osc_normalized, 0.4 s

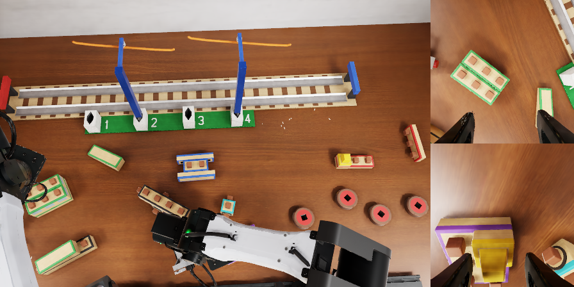R 128 2 49, 11 -20 -97, 94 35 4, 41. L 256 401 216, 33 33 -88, 89 -41 18, 48. Camera 29 22 899, 37 -1 -93, -4 -100 0

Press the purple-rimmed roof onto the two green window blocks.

[0.010, -0.035, -0.079, -0.071, 0.028, -0.021, 0.13, 0.000, 0.000, 0.000, 0.000, 0.000, 0.000, -0.05]
